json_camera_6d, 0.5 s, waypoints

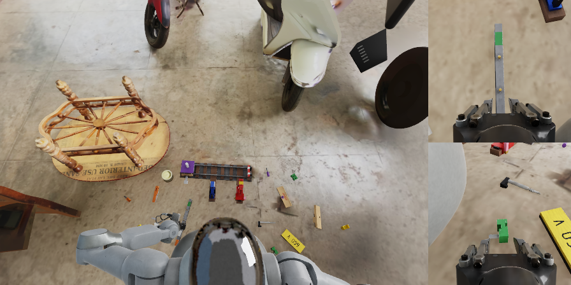R 394 689 1315, -36 -19 91, 85 -46 24, 41. L -204 511 1397, 8 23 97, 96 22 -14, 28. Camera 1541, -1 -47 -88
{"right": {"position": [0.394, 0.689, 1.315], "rotation": [-0.375, -0.866, -0.332, 0.852, -0.463, 0.243], "gripper": 0.041}, "left": {"position": [-0.204, 0.511, 1.397], "rotation": [0.249, -0.947, 0.204, 0.965, 0.225, -0.136], "gripper": 0.028}}

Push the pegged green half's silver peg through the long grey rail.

{"right": {"position": [0.368, 0.663, 1.368], "rotation": [-0.387, -0.857, -0.341, 0.844, -0.478, 0.245], "gripper": 0.040}, "left": {"position": [-0.204, 0.511, 1.397], "rotation": [0.248, -0.947, 0.204, 0.965, 0.223, -0.135], "gripper": 0.028}}
